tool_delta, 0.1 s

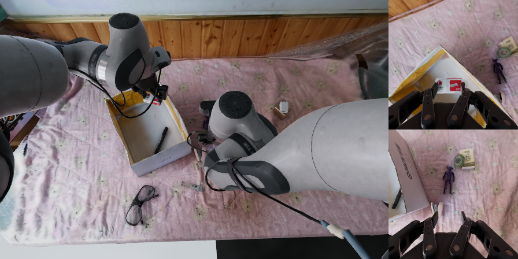R 79 741 346, -2 98 21, 100 0 8, 61. L -154 698 509, 3 100 9, 95 0 -32, 59. Camera 845, 0 88 48, 100 0 0

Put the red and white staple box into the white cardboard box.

R482474508500506498499 L489490528500501500460
